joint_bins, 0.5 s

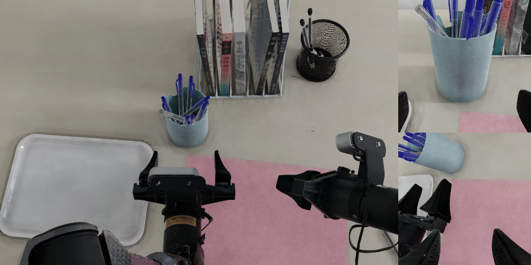R joints 7 70 -22 77 38 -48, 231 -137 132, 41 63 -66, 7 -74 -67, 47. L joints -72 120 -43 -78 -64 18, 298 39 64, 93 0 -36, 0 -100 0, 100. Camera 3 -4 853, 40 2 -92, 1 -100 -2

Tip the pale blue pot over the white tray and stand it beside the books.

126 126 132 135 133 126 121 128 128 128 128 128 128 255
